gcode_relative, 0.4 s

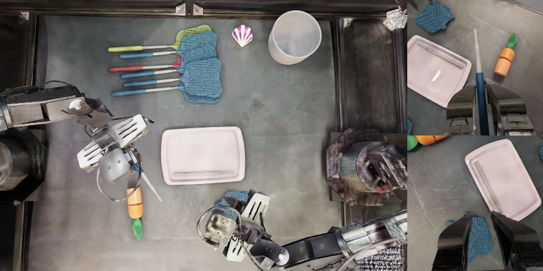R -92 -86 117, 33 42 -84, 91 -39 16, 26. L -2 113 149, -53 -35 -77, -54 84 0, 11. Camera 0 -9 854, 10 -4 -99, 1 -100 4

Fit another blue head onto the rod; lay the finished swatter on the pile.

T1 G91 G1 X-10.9 Y-11.4 Z-23.1 A2.7 B4.2 C0.3 S26.4
T2 G91 G1 X-6.5 Y2.7 Z0.1 A-0.3 B0.4 C-1.8 S0.0
